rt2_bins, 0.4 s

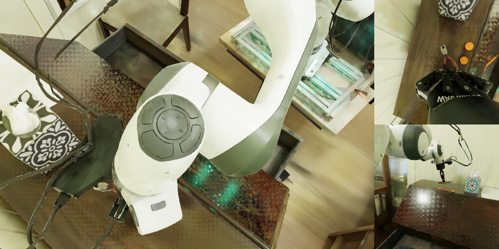R 779 84 304, 24 -21 -95, -88 -47 -12, 6. Camera 767 258 885, -29 -33 -90, -76 65 0

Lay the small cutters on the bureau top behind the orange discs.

0 135 127 108 128 128 129 254
